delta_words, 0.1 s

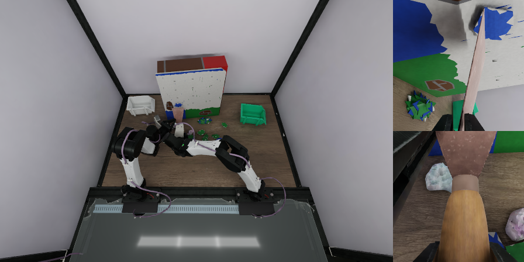R -114 865 507, -11 55 82, 99 4 11, 28. L -147 833 586, 58 7 81, 22 -97 -7, 7. Camera 958, -1 85 52, 100 1 0

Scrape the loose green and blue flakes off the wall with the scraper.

R right 3 down 10 away 1 tipright 1 close 28 L right 2 down 13 away 1 tipnear 2 cw 1 tipleft 1 close 3
